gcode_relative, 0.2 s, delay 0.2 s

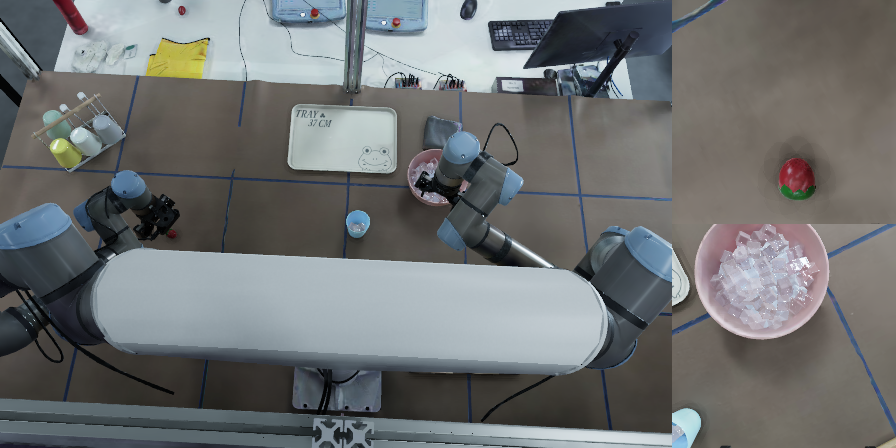R 429 -258 277, 0 0 -100, -44 -90 0, 88. L 400 584 58, 0 0 -100, -86 51 0, 88. Camera -173 14 1633, 36 1 -93, 4 -100 1

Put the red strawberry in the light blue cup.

T1 G91 G1 X0.0 Y0.0 Z0.0 A0.0 B0.0 C0.0 S87.8
T2 G91 G1 X-3.8 Y-6.8 Z-8.1 A0.0 B0.0 C-0.2 S55.9
